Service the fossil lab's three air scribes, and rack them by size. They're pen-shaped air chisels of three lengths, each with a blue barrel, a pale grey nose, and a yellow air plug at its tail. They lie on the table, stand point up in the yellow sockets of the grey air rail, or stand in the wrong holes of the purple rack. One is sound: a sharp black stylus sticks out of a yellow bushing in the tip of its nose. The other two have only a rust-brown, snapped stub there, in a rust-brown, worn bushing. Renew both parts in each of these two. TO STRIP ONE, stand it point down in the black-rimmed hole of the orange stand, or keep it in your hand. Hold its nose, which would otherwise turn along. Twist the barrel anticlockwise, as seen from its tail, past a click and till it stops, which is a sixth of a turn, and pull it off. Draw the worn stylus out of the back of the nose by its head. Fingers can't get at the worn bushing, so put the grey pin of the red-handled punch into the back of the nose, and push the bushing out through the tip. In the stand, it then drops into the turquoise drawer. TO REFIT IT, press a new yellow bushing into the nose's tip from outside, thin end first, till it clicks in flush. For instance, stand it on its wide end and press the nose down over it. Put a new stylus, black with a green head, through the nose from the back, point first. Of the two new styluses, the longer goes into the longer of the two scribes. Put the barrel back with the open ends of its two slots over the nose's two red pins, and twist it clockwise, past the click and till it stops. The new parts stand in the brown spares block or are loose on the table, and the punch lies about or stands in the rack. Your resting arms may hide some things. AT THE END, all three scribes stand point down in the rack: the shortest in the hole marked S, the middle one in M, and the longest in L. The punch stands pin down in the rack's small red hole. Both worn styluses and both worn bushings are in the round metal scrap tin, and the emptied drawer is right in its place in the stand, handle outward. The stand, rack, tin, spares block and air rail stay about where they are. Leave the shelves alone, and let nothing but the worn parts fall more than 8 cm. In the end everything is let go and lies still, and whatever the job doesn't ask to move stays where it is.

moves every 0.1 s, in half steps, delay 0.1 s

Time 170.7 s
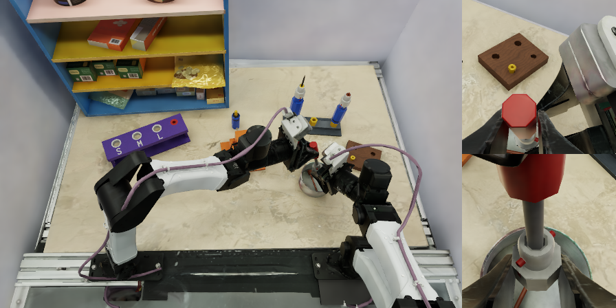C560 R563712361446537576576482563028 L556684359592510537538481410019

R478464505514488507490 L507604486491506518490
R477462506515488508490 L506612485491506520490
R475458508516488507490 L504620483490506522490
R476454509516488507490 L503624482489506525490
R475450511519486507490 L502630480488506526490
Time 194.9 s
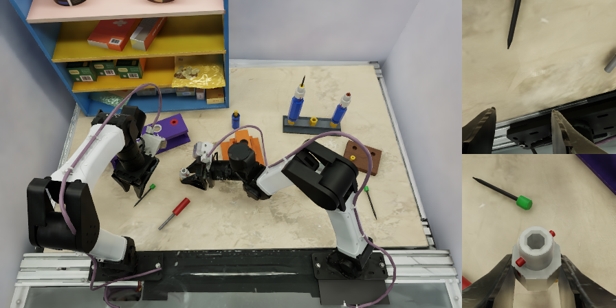C560 R465720360401511508509501600028 L435714343499600495592499462038

R485516526498504494490
R488516523498504494490
R491514523498504494490
R492514522498504494490
R497520518498504494490
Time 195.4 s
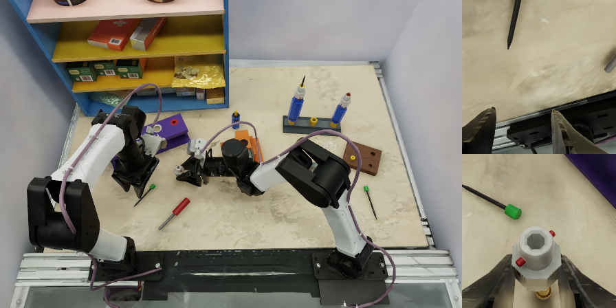C560 R461721363401512508509501600028 L435714343499600495592499462038

R502524514498504494490
R505524512498504494490
R505516512
R505508512
R503504513
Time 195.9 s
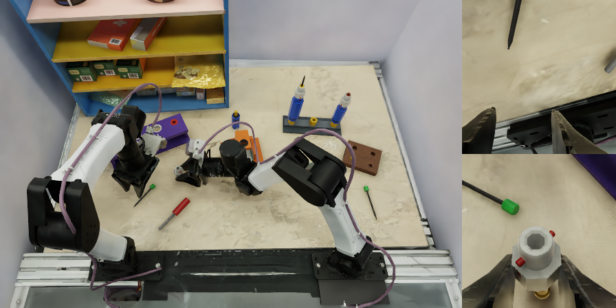C560 R461724363401513508509502600028 L435714343499600495592499462038

R503504513
R503504513
R503504510
R502504509
R502506506
R501504504
hold
